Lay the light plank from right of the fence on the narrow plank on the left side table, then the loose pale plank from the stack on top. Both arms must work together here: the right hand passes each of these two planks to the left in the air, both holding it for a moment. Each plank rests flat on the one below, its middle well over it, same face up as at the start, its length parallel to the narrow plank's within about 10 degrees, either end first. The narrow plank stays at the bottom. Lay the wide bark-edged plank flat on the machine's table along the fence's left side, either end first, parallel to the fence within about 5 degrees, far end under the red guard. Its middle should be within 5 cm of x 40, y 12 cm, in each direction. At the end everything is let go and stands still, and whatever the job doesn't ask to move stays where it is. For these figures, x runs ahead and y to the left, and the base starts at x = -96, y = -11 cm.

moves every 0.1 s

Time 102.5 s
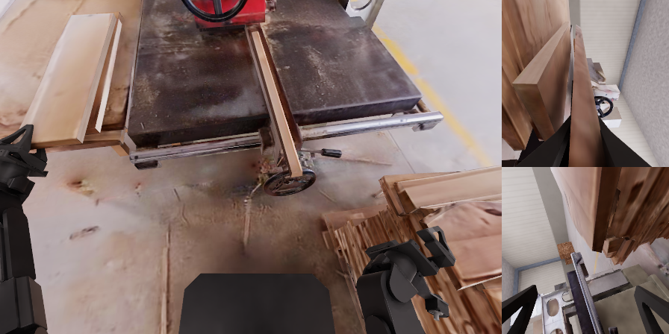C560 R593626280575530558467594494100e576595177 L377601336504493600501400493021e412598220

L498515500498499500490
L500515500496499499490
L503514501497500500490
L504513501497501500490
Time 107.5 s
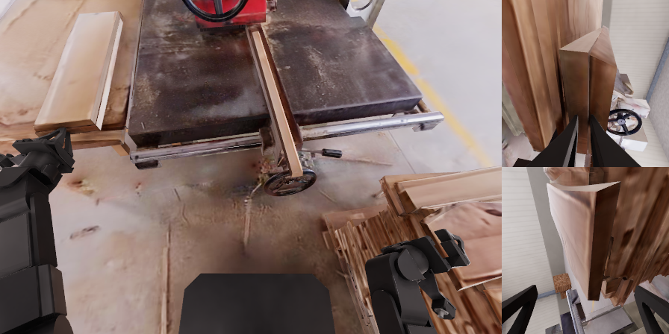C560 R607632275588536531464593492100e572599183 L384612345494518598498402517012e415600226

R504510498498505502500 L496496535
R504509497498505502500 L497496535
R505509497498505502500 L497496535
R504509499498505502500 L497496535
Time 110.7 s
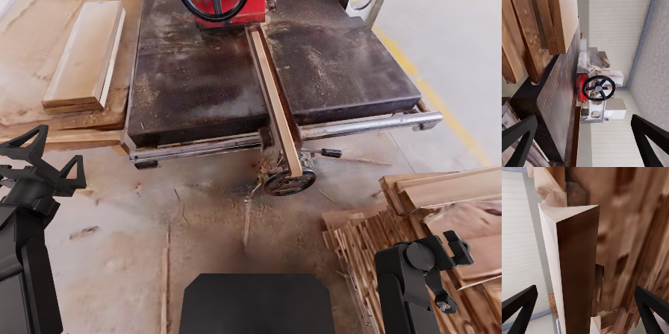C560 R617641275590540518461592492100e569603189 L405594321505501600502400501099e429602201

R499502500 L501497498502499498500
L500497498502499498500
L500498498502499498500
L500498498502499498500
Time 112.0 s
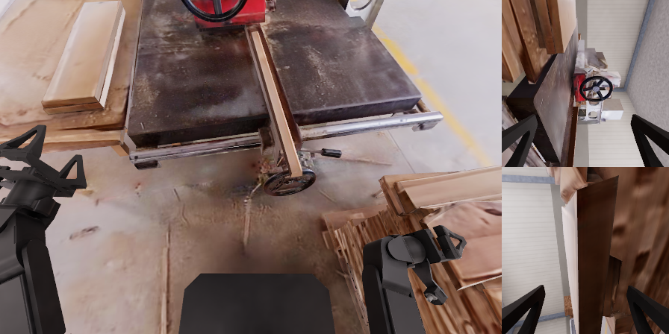C560 R617637278597520513480598497082e566605196 L405593321504500600500400500099e430603201

R502501510501502488482e510506519
R509502510501502489487e514504518
R519499510500501487481
R524499509500502489488
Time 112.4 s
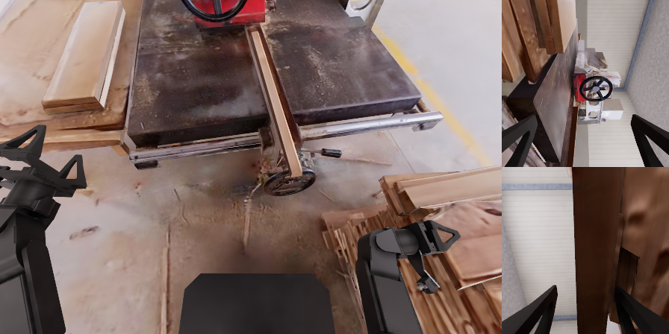C560 R620636282599503510497600501055e569607203 L405593321504500600500400500099e430603201

R517500504499501494474
R509501499499501498481
R503501498500500499492
R502501498
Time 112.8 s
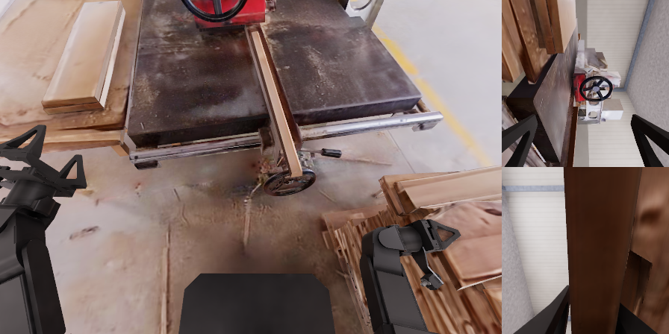C560 R623636283600500509500600501032e571607205 L405593321504500600500400500099e430603201

R502501498
R502500498
R502500498
R502500499499500500468
R501500500500500500468
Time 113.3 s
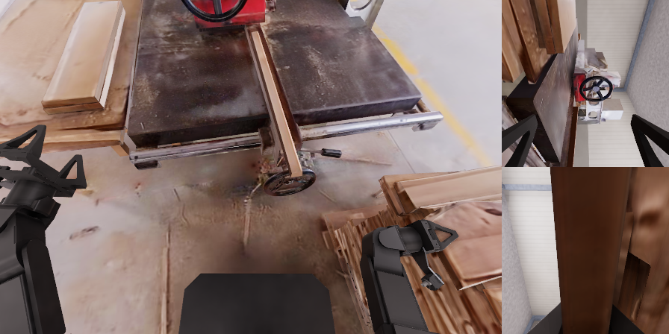C560 R623636283600500509500600499020e571607205 L405593321504500600500400500099e430603201

R501498501501500499482
R501498501500500500482
R501499500500500500482
R499488500501500497490
R497479501502500495490
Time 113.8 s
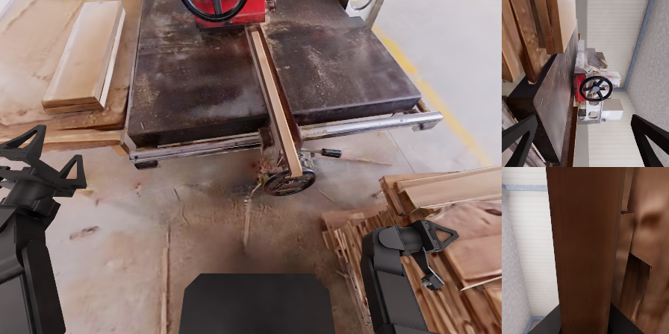C560 R623635282600499508501600498020e571607205 L405593321504500600500400500099e430603201

R496469502503499495490e488501493
R495461503504499494490e486501491
R496453502506501495490
R500444504507501495490
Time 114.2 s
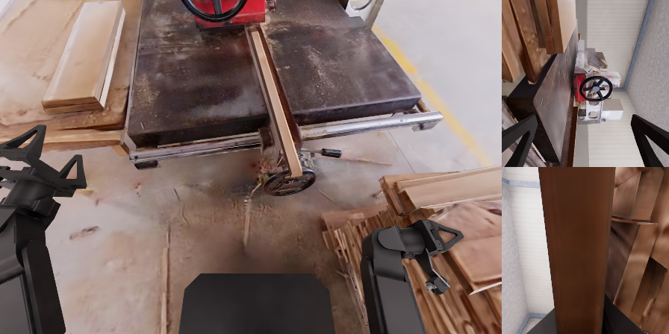C560 R620628281600497509503600494020e567607201 L405593321504500600500400500099e430603201

R502435504508499494490
R500433503508500494490
R500452501507500495490
R501470501508500496490
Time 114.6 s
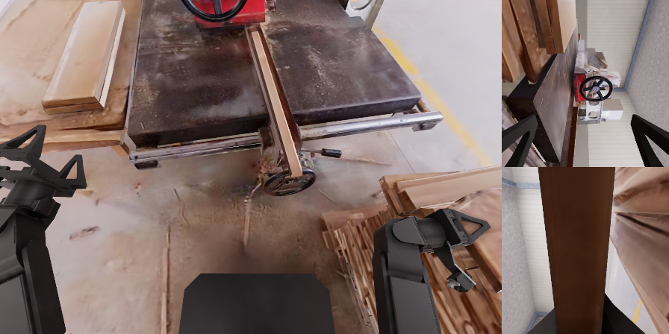C560 R620613281599494510506600498020e567606198 L405593321504500600500400500099e430603201

R502484500504500497490
R502487500503500497490
R502487501504500497490
R502486501504500497490
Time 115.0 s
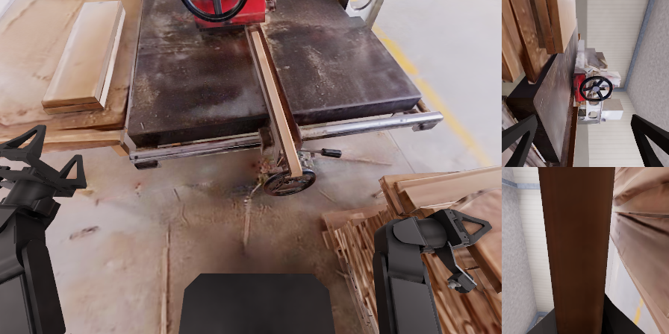C560 R620612281599493510507600499020e567606198 L405593321504500600500400500099e430603201

R502487501503501498490
R501491501503501499490
R501496502
R500498502
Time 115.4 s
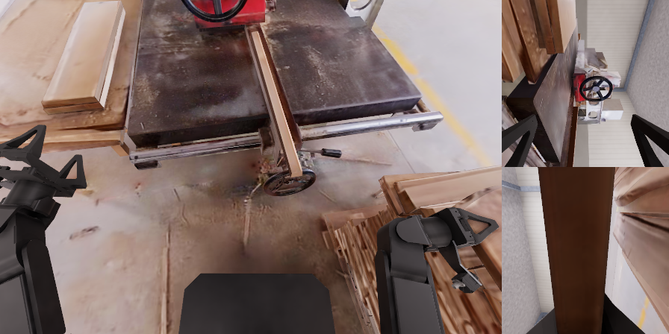C560 R620609281599492509508600501020e567606198 L405593321504500600500400500099e430603201

R500499502
hold
hold
hold
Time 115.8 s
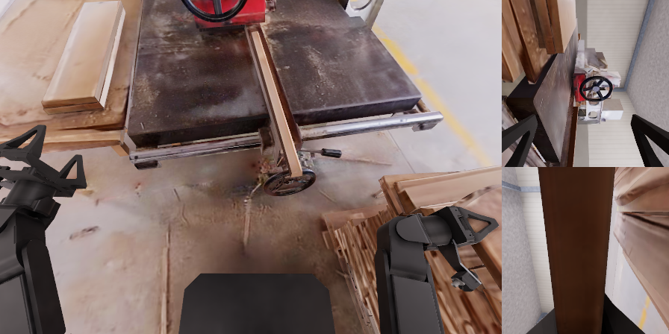C560 R620609282599492509508600501020e566606198 L405593321504500600500400500099e430603201

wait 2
R486494503500495499490
R473488507500491500490
R463486509500488500490
R473494506500491501490
